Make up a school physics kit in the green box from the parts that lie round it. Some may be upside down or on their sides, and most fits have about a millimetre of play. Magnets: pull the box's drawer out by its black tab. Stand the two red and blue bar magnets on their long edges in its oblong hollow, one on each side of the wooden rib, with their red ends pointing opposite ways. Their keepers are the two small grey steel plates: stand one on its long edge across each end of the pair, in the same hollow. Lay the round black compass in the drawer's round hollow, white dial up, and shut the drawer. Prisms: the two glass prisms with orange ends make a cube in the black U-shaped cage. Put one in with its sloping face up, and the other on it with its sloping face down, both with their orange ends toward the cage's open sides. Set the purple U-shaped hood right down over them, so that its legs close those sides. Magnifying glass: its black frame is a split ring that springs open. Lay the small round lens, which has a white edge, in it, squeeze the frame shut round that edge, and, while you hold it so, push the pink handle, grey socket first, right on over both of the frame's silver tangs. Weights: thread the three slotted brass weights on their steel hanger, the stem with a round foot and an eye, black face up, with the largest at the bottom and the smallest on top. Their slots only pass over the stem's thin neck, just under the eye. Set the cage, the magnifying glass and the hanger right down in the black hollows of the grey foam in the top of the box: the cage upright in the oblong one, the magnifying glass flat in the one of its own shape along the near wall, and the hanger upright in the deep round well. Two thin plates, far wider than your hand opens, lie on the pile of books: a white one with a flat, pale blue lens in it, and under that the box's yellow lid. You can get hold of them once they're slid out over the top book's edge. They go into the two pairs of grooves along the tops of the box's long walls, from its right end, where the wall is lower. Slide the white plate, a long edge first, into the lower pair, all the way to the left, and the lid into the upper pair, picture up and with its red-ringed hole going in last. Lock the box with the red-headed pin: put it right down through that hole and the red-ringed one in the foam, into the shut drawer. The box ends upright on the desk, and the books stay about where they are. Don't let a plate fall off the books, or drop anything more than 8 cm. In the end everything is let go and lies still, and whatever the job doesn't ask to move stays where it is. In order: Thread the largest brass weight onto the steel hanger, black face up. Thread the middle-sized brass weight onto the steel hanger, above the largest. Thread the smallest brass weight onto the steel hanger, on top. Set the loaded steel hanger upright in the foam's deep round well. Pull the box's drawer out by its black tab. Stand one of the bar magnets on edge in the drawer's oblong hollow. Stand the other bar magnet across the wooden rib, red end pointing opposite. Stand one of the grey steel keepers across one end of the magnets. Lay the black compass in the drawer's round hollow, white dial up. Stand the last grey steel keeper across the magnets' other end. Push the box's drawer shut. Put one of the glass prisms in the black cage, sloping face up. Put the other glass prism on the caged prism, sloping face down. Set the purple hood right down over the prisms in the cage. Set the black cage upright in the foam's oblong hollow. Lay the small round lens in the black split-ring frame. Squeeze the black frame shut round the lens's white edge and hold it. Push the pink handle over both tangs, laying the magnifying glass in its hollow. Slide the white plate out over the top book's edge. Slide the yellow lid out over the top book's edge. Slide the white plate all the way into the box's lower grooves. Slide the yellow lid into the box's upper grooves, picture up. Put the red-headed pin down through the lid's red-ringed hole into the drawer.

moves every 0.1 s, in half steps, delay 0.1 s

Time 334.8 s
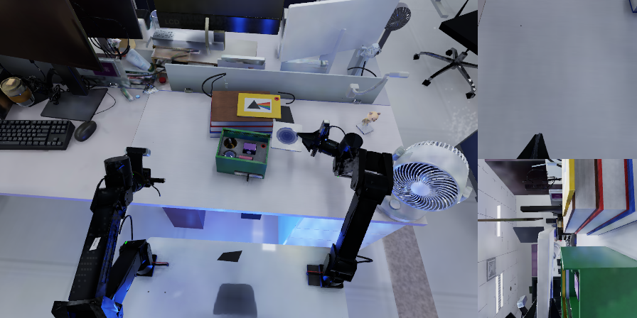C558 R565696400412501548499600498006 L432691356504571570600500494000

R507510450
R506506460
R504500470
R497502478
R493504482504500500495
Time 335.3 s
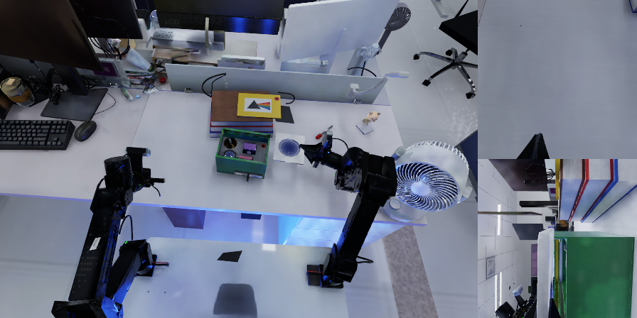C558 R566699390413500549499600499006 L432691356504571570600500494000

R491506484
R493506488
R493510490
R493510490
R491510490
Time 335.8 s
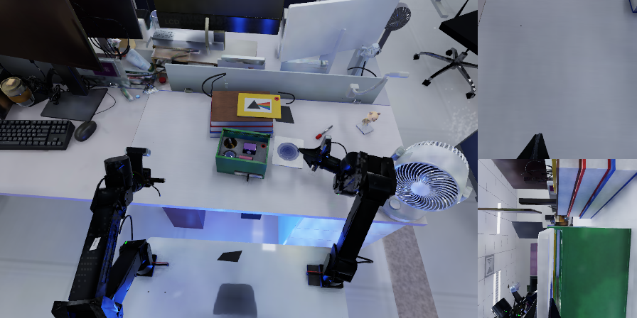C558 R565701387413499549500600501006 L432691356504571570600500494000

R494504494
hold
hold
hold
hold
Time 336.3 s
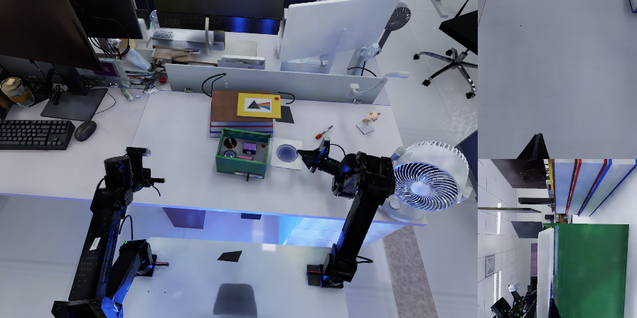C558 R564702386413499549499600500006 L432691356504571570600500494000

hold
hold
hold
R494500502
R488500503
